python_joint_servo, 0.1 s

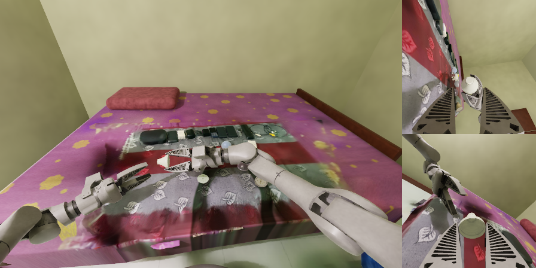R joints -12 -19 -47 -59 5 29 48, 575 166 125, 16 95 -27, 84 1 54, 59. L joints 48 45 1 -61 -84 57 -61, 524 255 119, 62 -78 6, -15 -4 99, 64. Base. Camera 44 24 615, 84 0 -54, 0 -100 0
right.servo_j([-0.205, -0.338, -0.816, -1.024, 0.085, 0.501, 0.841])
right.gripper.move(0.059)
left.servo_j([0.845, 0.787, 0.021, -1.062, -1.458, 1.000, -1.059])
left.gripper.move(0.064)
base.move(0.000, 0.000, 0.000)

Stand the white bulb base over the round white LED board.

right.servo_j([-0.191, -0.322, -0.819, -0.965, 0.092, 0.557, 0.857])
right.gripper.move(0.056)
left.servo_j([0.840, 0.787, 0.023, -1.060, -1.458, 1.003, -1.061])
